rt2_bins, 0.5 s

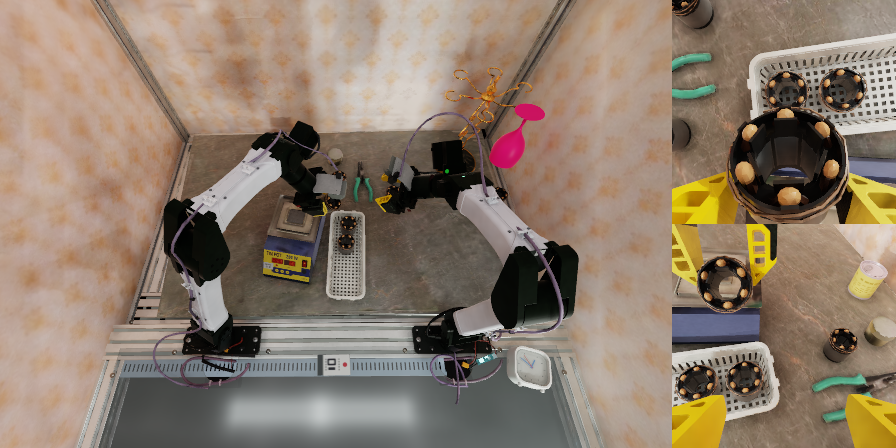R 347 -123 208, 31 80 -52, 95 -28 14, 64. L 334 31 172, 1 -48 -88, -98 17 -11, 50. Camera -115 3 852, 49 0 -87, 0 -100 0

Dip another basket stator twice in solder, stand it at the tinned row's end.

0 112 135 103 123 143 63 81 134 155 133 185 93 92 233
